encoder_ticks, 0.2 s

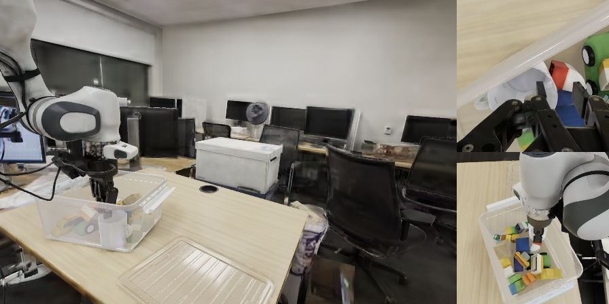R joints -4 2 9 -156 2 158 7, 394 32 89, -1 0 -100, 5 100 0, 33. Camera 123 -577 433, 80 56 -24, 59 -81 7
1998,2069,2153,270,2070,3844,2127,33

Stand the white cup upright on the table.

1996,2104,2149,273,2059,3882,2134,34
